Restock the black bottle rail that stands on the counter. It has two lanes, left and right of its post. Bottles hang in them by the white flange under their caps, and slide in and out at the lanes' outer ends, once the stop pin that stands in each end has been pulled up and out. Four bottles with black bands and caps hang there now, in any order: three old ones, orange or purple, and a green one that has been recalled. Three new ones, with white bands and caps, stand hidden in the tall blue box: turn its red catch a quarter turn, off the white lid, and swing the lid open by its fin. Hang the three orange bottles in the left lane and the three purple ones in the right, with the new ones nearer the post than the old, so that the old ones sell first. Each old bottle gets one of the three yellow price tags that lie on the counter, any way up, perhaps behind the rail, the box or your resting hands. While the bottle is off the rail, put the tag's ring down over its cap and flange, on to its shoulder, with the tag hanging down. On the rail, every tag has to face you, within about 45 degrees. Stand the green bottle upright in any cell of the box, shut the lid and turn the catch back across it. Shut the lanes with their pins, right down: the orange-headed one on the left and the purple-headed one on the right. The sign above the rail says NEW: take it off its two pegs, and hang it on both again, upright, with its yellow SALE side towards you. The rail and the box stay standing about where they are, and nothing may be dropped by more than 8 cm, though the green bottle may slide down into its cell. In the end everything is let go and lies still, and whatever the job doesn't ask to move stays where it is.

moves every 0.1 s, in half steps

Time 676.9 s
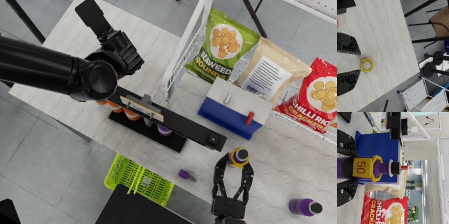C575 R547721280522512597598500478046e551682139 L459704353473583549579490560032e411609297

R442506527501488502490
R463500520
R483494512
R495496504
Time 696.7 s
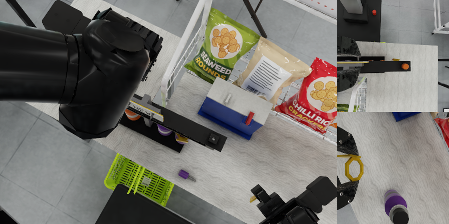C575 R567721247513596523563510423052e605633163 L472660307478597511545500589024e426556269

R522434480547462473500
R520434476546458476500
R529436477546456476500
R532442473544454477500
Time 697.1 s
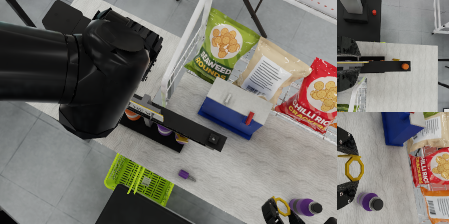C575 R573706245515577562587519454052e600617138 L472660307478597511545500589024e426556269

R540452476543454478500
R545458479541454478500
R557470485543454479500
R563478490544452481500
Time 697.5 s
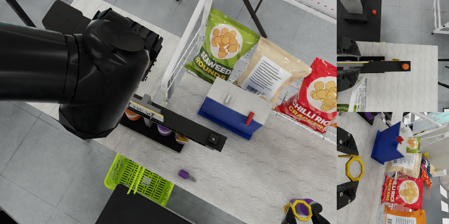C575 R581696243496550587599513497052e591605127 L472660307478597511545500589024e426556269

R568496495541456485500e526538526
R569502508541458485500e545566548
R551520507528468490500
R540530507518480492500
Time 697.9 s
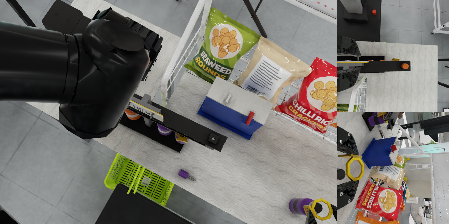C575 R591697245475528593597502526052e598615134 L472660307478597511545500589024e426556269

R520534507509490496500
R509540501
R499522498
R499508498
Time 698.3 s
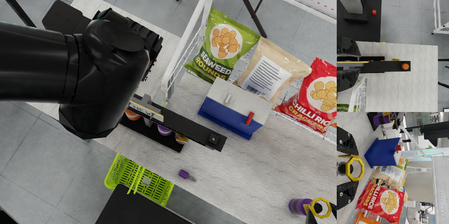C575 R593703245472526592596500529052e600622139 L472660307478597511545500589024e426556269

hold
hold
R498498501503500501490
R498498501503500501504
